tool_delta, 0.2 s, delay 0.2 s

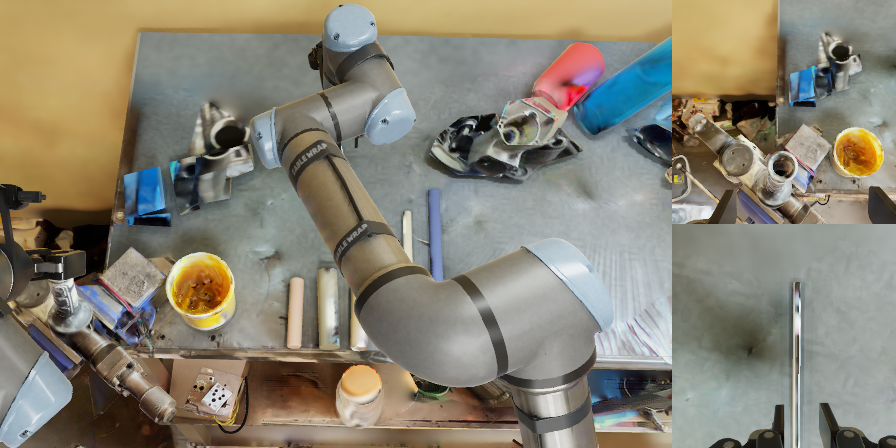R 18 1244 742, 0 100 0, 97 0 25, 27. L -363 927 392, -1 88 48, 100 1 0, 88. Camera 1349, 0 90 43, 100 0 0

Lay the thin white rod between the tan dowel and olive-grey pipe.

R506500581500500500501
